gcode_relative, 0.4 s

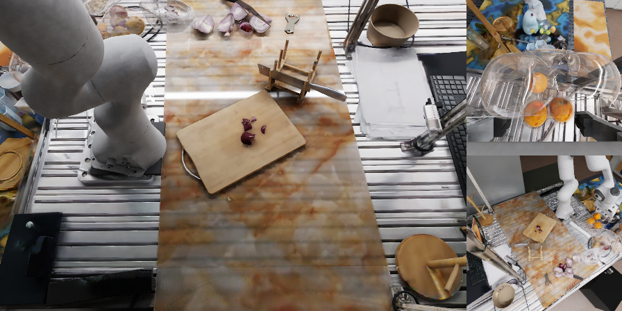R 269 246 212, -4 26 -96, 99 16 0, 78. Camera -375 -280 827, 40 1 -92, 0 -100 -1

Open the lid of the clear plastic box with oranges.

G91 G1 X-12.6 Y72.1 Z40.4 A-4.6 B-0.7 C0.0 S77.7
